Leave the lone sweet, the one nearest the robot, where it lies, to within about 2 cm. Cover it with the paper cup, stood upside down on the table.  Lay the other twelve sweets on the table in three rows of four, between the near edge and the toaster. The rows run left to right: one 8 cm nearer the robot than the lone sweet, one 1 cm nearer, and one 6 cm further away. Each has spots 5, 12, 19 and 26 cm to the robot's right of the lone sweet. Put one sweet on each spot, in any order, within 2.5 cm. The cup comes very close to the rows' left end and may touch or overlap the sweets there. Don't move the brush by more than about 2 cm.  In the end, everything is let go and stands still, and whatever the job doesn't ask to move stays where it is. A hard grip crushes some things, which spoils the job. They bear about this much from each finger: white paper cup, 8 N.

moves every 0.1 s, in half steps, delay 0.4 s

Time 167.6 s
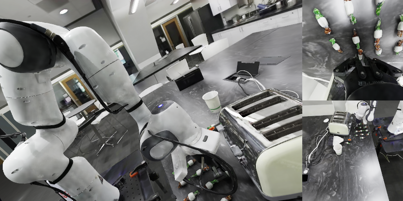C518 R510627350522598500502500600021e445469351

R496498499
R496498499500500500522
R496498501500500500522
R496498501500500500522
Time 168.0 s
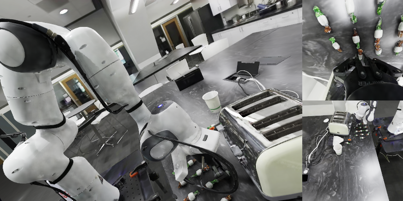C518 R510627350522598499501500600021e445470351

R496498501500500500514
R496498501
R496498501
R496498501
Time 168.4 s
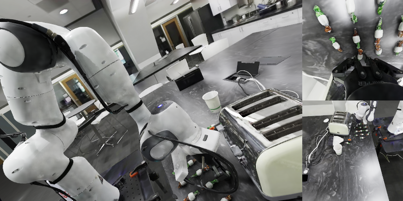C518 R510627350522597499500501600033e445470351

R496498499
R496498499
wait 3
R499466504
R499432508
R500408544500498498492
R495394582500496498492
R488416603502496500494
R485442613
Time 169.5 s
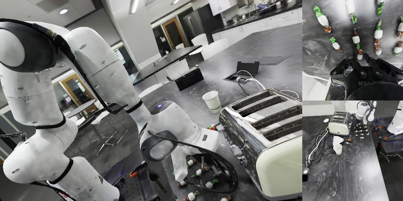C518 R510626350523597499500501600043e444469352

R484468607501502504500
R485484571499504506500
R489492565499504504500
R493494566499506504500
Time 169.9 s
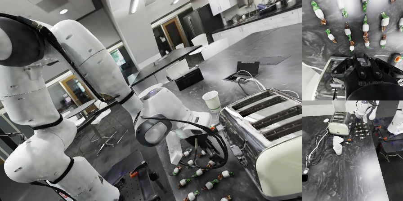C518 R513615361527596501496500600034e437462356

R498492578500506502500
R502494565499506504500
R505494571500504502500
R508496574
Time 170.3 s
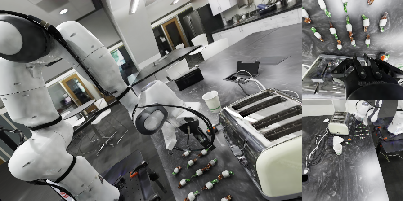C518 R511612375527596502493500600034e433461363

R509500582
R510502566497506504500
R509506570497504504500
R511510572
